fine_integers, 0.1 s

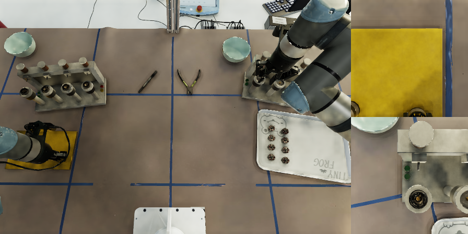R 565 -358 185, 0 0 -100, -22 -98 0, 39. L 304 439 26, 0 0 -100, -1 -100 0, 25. Camera 186 -21 802, 35 0 -93, 0 -100 0
56509,-35818,18545,31219,-3464,-19,3891,30422,43898,2601,-31377,211,38,2511

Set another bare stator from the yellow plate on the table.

56510,-35810,18547,31222,-3462,-18,3947,30569,43486,5031,-31378,208,27,1
